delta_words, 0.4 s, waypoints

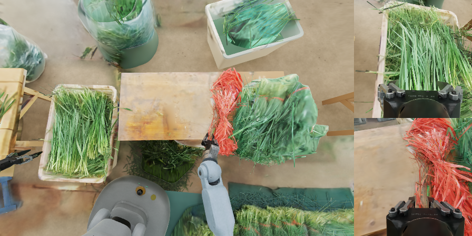R 204 979 57, 19 76 62, 96 -1 -28, 26. L -797 924 -43, 26 88 40, 97 -24 -11, 89. Camera 1495, 0 99 16, 100 0 0

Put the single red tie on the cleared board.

R down 1 tipaway 0 close 1 L right 1 up 16 near 1 tipaway 0 open 1
